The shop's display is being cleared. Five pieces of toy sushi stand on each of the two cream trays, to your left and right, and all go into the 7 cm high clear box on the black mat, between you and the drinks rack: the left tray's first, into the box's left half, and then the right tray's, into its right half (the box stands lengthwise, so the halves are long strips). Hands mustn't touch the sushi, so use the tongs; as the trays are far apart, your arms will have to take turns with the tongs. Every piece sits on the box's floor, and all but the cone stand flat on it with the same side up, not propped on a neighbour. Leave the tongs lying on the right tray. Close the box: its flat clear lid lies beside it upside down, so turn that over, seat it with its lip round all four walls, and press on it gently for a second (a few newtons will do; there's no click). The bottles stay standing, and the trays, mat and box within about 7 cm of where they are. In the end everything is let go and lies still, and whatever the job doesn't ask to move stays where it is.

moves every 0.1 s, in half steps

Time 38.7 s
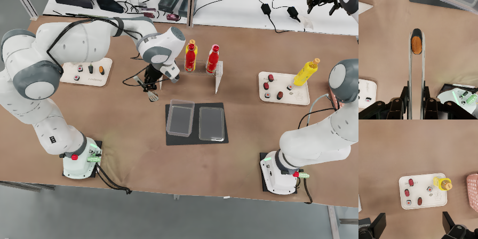C566 R658675455505600502599495484088e638629337 L460737396454588488521498402028e396629348

L564484507503524508490
L567484506502526510490
L569484507502526510490
L576482510502530510490
L555482508502522510490
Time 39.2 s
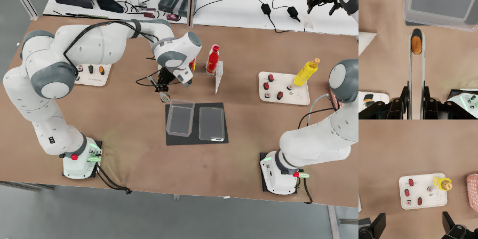C566 R658675455505600502599495484088e638629337 L477738396454589496504498400028e407634351

L552486506504520510490
L544488508504520510490
L544486508504520510490
L541486506504518510490
L532484507504514510490
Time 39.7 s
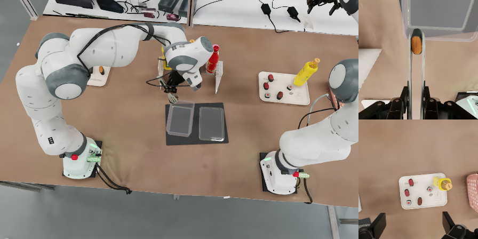C566 R658675455505600502599495484088e638629337 L487739397454589501495498400028e414638354

L521486507504512510490
L513488505505510509490
L507490505505508509490
L505490504505508509490
L505490504505508509490
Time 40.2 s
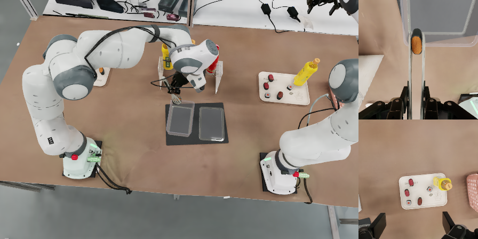C566 R658675455505600502599495484088e638629337 L492742397453588503491498400028e418641355

L507490505505508509490
L505488504505508509490
L500484504506506507490
L496482505506506507490
L494478504506506507490
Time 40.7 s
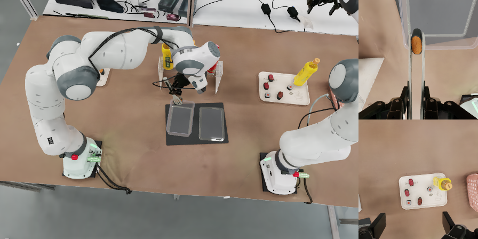C566 R658675455505600502599495484088e638629337 L493744397453588503489498401028e420643356

L494478504506506507490
L494478504506504507490
L493478501504504506490
L494484500
L494490500
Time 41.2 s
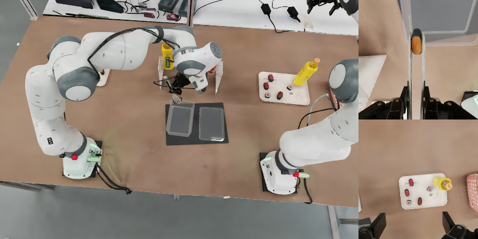C566 R658675455505600502599495484088e638629337 L493741397451587506487500401028e420643355

L495496502
L495500502
L497500503
hold
hold
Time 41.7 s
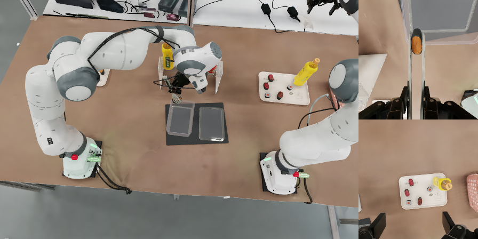C566 R658675455505600502599495484088e638629337 L493741398450587507487500401028e420643355

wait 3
L505518493
L508534490
L511556489
L512574492
L510582496
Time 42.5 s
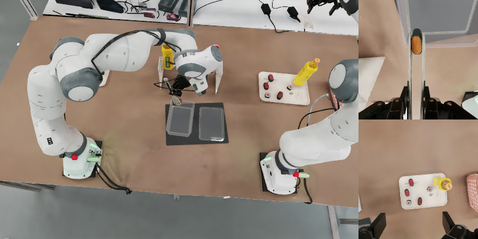C566 R658675455505600502599495484088e638629337 L493746397450586506486499401028e422644355

L505582498
L503572499503496497490
L502562501503494497490
L501554503503494497490
L501550503504494495490
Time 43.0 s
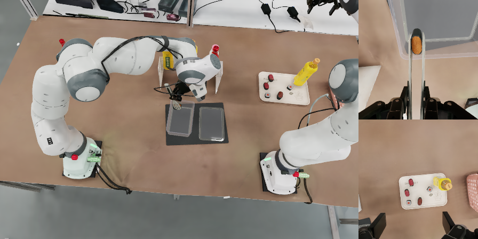C566 R658675455505600502599495484088e638629337 L494757397449586505485497401028e425647357

L501548503504494495490
L500546500506494496490
L500542500506494496490
L500540500504494495490
L502532501503494497490
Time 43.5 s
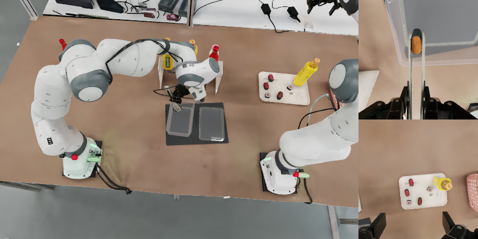C566 R658675455505600502599495484088e638629337 L493762397449586506485498401028e426649358

L502524501503494497490
L502518501504494495490
L504516502504494495490
L504514502504494495514
L502514501504494495506
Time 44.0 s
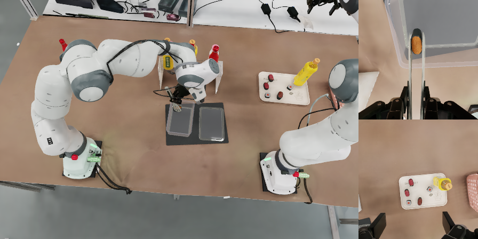C566 R658675455505600502599495484088e638629337 L494763397450586506486499401031e426649358

L500512500503494497506
L498510499
L499506497
hold
hold
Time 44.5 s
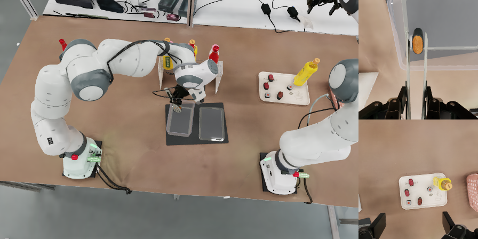C566 R658675455505600502599495484088e638629337 L493765397451587506488500401034e426649358

hold
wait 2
L500474500
L500450500
L500416500
L497386501
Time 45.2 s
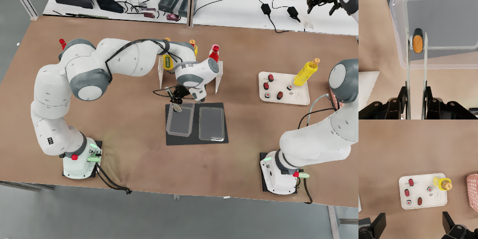C566 R658675455505600502599495484088e638629337 L494763397451587506488500401034e426649358

L489366500
L479358498497496501500
L452382495497488501500
L430408492495480502500
L418434488493476501500
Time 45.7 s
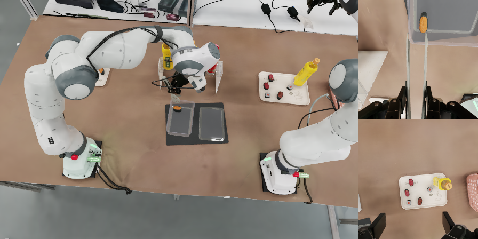C566 R658675455505600502599495484088e638629337 L490741399451587506494503400034e418641355

L403462479491470501500
L392478474492466499500
L384486471494464500500
L408488472494472498500
L411490474495472496500
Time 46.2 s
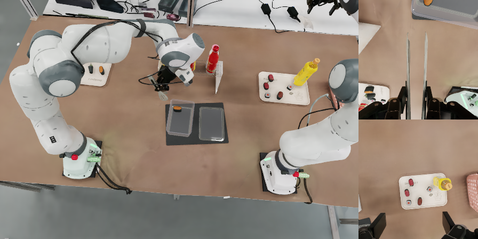C566 R658675455505600502599495484088e638629337 L473739399448586496512502401034e408635354

L411492474496468494500
L404492475496464494500
L423492477496472494500
L422492480495470491500
L420492480495468491500
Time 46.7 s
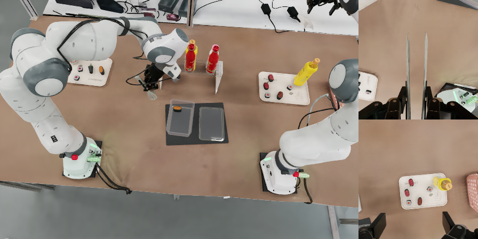C566 R658675455505600502599495484088e638629337 L458739399449585487529503404034e399631351

L411492480497464492500
L402492485497460492500
L401492489498458490500
L409490490498460490500
L412490494498458490500
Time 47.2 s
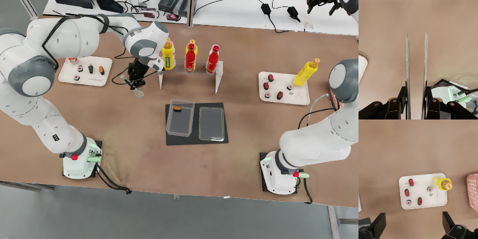C566 R658675455505600502599495484088e638629337 L440740402453585477549504413034e390628348

L416492498498456490500
L426492500498460490500
L428494507498458488500
L428494511498458488500
L439492511498460488500
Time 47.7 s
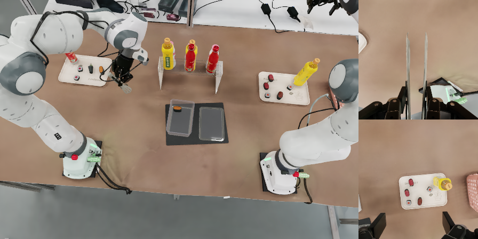C566 R658675455505600502599495484088e638629337 L423740407460585467569504428034e383627347

L440492519498458488500
L442492524498458488500
L451492525498460490500
L452492532498460490500
L455492542499458491500
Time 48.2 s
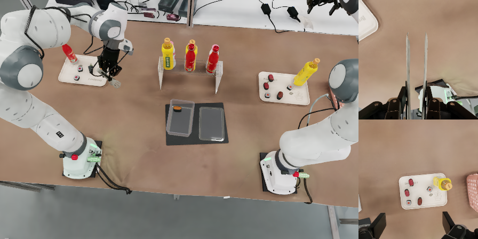C566 R658675455505600502599495484088e638629337 L409741414469586459584504446034e379627348

L462492545499460491500
L465492557499460491500
L470494568498458490500
L473496575497460492500
L474500584496460494500
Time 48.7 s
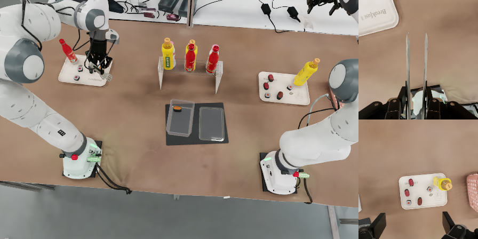C566 R658675455505600502599495484088e638629337 L398740424481587455594503467034e378627352

L474502589496460494500
L477500592496460494500
L476498594495460496505
L475496596495460496505
L474494595493460495505
